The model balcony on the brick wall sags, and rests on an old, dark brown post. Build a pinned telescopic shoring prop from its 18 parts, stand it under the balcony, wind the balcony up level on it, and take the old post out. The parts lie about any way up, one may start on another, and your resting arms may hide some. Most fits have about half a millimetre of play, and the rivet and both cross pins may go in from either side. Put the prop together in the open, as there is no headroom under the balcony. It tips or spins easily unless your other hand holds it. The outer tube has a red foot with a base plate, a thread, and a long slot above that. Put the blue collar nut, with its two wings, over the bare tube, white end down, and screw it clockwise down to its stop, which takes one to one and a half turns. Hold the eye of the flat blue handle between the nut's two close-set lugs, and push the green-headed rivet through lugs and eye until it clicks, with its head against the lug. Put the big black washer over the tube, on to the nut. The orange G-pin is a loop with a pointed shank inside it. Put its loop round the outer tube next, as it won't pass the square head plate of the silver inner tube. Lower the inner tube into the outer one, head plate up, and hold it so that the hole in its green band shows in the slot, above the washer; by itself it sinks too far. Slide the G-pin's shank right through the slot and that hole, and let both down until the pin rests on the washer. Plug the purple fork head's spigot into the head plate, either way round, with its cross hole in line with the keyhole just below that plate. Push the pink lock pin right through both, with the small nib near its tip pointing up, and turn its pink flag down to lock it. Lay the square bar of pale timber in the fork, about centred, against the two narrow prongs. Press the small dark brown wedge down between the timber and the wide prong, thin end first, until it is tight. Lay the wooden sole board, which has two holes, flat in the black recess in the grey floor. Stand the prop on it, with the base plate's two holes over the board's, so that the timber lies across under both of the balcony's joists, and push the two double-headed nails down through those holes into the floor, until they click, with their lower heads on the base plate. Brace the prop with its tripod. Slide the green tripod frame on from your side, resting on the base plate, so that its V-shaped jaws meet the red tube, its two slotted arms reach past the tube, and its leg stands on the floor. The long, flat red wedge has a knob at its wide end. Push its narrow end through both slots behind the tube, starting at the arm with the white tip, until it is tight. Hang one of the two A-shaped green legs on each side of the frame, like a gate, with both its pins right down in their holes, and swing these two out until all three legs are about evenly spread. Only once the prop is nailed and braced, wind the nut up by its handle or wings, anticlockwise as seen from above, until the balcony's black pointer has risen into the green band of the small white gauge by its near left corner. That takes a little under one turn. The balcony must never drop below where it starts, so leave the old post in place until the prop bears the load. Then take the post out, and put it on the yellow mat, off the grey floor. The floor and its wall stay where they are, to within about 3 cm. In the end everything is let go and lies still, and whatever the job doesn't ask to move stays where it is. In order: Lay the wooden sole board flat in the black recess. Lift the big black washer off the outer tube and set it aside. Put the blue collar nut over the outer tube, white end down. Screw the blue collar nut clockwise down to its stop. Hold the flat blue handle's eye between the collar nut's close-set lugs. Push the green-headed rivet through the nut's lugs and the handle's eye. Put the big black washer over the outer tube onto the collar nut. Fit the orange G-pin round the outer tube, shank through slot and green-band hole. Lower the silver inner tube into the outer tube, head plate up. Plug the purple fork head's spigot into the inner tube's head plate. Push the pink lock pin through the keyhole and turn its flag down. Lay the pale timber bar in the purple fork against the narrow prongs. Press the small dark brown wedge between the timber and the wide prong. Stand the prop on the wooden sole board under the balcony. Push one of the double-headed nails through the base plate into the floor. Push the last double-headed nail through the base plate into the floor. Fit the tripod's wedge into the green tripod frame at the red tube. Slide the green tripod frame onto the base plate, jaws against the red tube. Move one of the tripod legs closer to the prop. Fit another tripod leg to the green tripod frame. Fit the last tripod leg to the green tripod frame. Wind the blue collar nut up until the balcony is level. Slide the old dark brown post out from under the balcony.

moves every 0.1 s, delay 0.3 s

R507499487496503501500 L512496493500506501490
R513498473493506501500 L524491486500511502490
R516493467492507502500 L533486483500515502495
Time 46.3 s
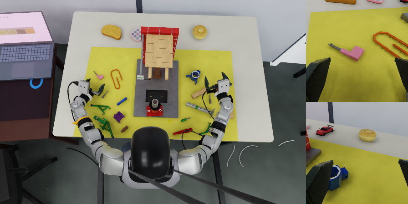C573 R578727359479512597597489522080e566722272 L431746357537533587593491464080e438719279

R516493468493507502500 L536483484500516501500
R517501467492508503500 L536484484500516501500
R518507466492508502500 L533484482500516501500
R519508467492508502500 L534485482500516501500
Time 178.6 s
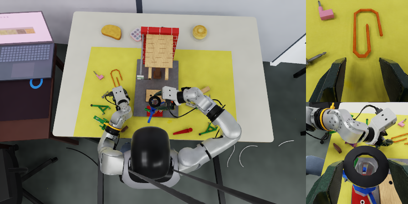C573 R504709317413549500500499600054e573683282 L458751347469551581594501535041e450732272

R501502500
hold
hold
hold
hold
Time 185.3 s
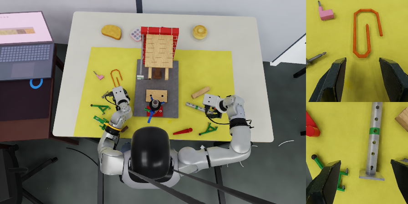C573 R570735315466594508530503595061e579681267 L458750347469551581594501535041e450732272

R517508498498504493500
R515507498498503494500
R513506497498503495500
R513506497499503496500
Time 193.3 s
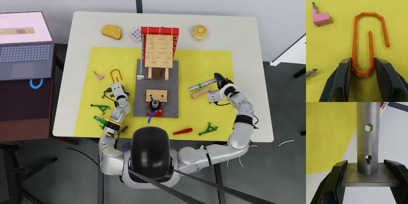C573 R575714350472551581453419535044e578682271 L455754354469548582593499536028e451730276

R480470503517483495490 L501473499
R481471501517486496490 L505460497501506499490
R482472499516488497490 L505449497504510499490
R483474499515490498490 L506450498505512499490
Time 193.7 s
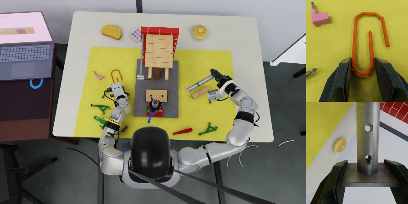C573 R569706351456539581443418509044e577682274 L456754353470550581594500534028e451730276

R479470497517490498490 L511451495504516499490
R476466496521490498490 L512449493504519498490
R470462493523490498490 L514451490505521498490
R467462492524490499490 L516457489504522498490
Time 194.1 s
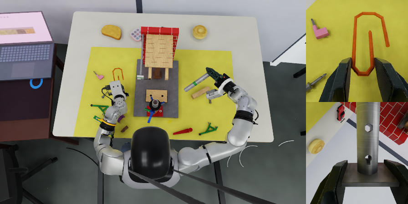C573 R563699351446528579440421487044e577681274 L458743351481552583598501521028e445727276

R466461490524489499490 L516462489504523498490
R467462489524488499490 L515464490504523498490
R469465486524488498490 L514466489504522497490
R470468483523487497490 L515467489504522497490
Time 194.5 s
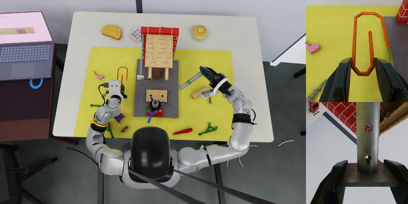C573 R553689349436510576442428461044e578680271 L462731347504552585600500495028e438722277

R472472480521486495490 L514467489504522497490
R473476478520485493490 L514468489505522498490
R474480475518485492490e501503499 L513469489505522498490
R475483474517484491490e501503499 L512469490505522498490
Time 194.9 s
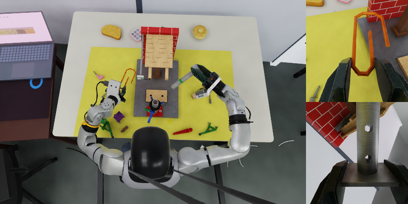C573 R541680344425494566449442436044e578680269 L468723342530553580594498466028e432715276

R475482472517483490490 L510469492506521499490
R475482471517482489490 L510470492505520499490
R477489472515482488490 L511471492505521498490
R478492473513482487490 L511472491505521498490
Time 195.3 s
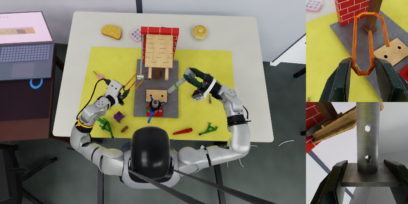C573 R533677336413492549458460419044e579681269 L474716336554552566579495439028e428708276

R479495473512483487490 L511474491506521498490
R481496473511484486490 L511475491506521499490
R482498474510484485490 L511477491506521499490
R483499475510484484490 L510480492506521499490
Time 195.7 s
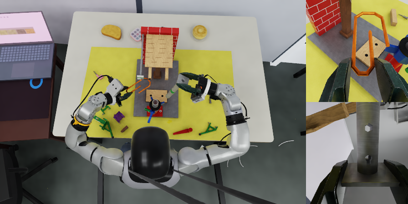C573 R525674327404499528473479406044e578680271 L479710331571551548559494420028e426701277

R485501478509485484490 L509486492505520499490
R488501480507488486490 L508490494506518499490
R491500484506491489490 L506493495506514499490
R495500491504495494490 L505495497506511499490
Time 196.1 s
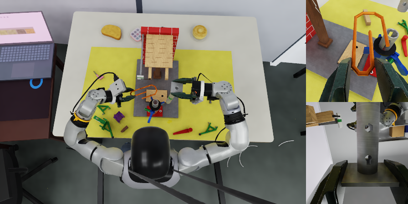C573 R519674318401514508491493401044e577678273 L484705325583550526534493406028e427697279

R497499496503497498490 L504495499506508499490
R499497498 L503495501506507498490
R499496498 L503495501507506498490
R499496499 L502495502507505498490
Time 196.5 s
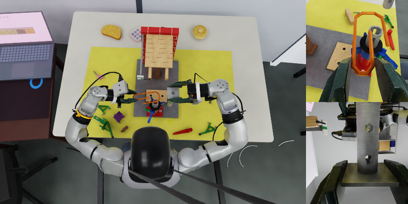C573 R517675314403525499500498400044e576677275 L487707322586549510516492402028e428697281

R499496499 L502496501506505499490
R499497499 L502495502506504499490
L501493504506502499490
L500490505506501498490
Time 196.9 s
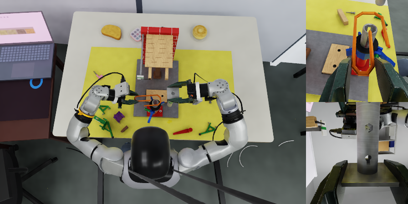C573 R516674314403525499501499400044e575677275 L488709320587548503508493401028e429699281

L499490505506500498490
L499489506506499498490
L499489505506499499490
L499491505505499499490
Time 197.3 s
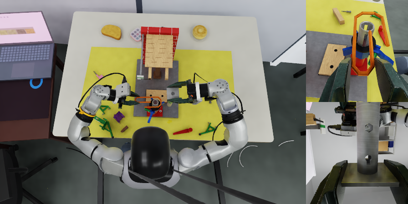C573 R516674313403525498502500400044e575677275 L489710320587548500504492400028e429699282

L499494503504499499490
L500497502
hold
hold
